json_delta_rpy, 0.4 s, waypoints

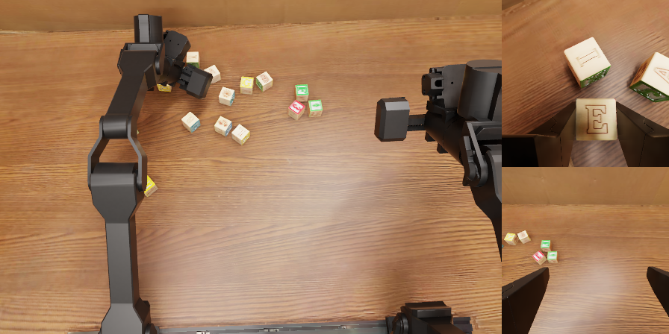R 354 -248 297, 74 1 -67, 2 -100 0, 86. L 608 183 25, 48 -28 -83, -50 -87 0, 27. Camera 18 39 904, 36 -1 -93, -4 -100 -1

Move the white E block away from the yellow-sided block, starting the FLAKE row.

{"right": {"position": {"x": 0.0, "y": 0.1, "z": 0.0}, "rotation": {"roll": 0.0, "pitch": 0.0, "yaw": 0.1}}, "left": {"position": {"x": -0.1, "y": -0.6, "z": 32.2}, "grip": 0.25}}
